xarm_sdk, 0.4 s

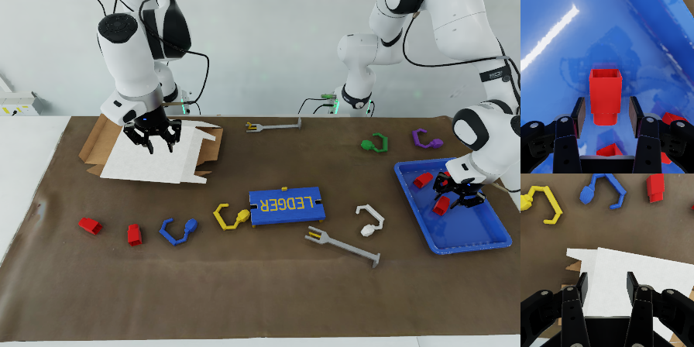R 501 -288 232, 1 -1 -100, 9 -100 1, 49. L 560 572 41, -3 -1 -100, -63 -78 2, 48. Camera 1041 -46 876, -58 3 -82, 2 100 2
right.set_servo_cartesian([501.4, -287.5, 232.1, 179.6, -0.3, 5.1])
right.set_gripper_position(472)
left.set_servo_cartesian([559.7, 572.4, 40.8, 178.6, 0.9, -38.7])
left.set_gripper_position(464)

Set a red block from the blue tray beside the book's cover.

right.set_servo_cartesian([501.4, -287.5, 232.0, 179.6, -0.3, 5.1])
right.set_gripper_position(468)
left.set_servo_cartesian([560.6, 573.6, 25.0, 179.5, 0.0, -39.0])
left.set_gripper_position(468)
